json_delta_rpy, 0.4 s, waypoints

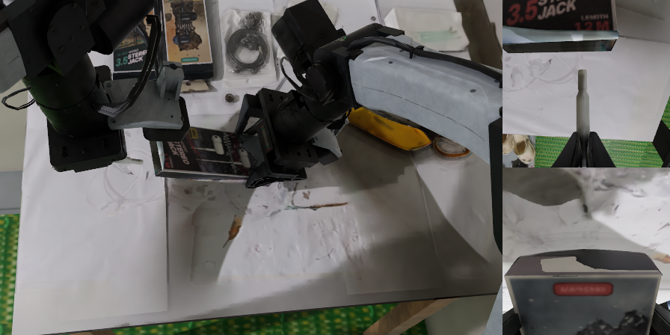R 301 -42 56, -13 55 -83, -98 -20 2, 70. L 255 126 172, -3 -4 -100, -98 -19 3, 7. Camera 5 -2 713, 39 -6 -92, -3 -100 5

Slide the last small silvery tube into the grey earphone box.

{"right": {"position": {"x": 0.0, "y": -0.1, "z": -0.1}, "rotation": {"roll": 0.0, "pitch": 0.1, "yaw": 0.0}, "grip": 0.67}, "left": {"position": {"x": 13.4, "y": -5.5, "z": 11.3}, "rotation": {"roll": -1.6, "pitch": -3.7, "yaw": -0.7}, "grip": 0.04}}
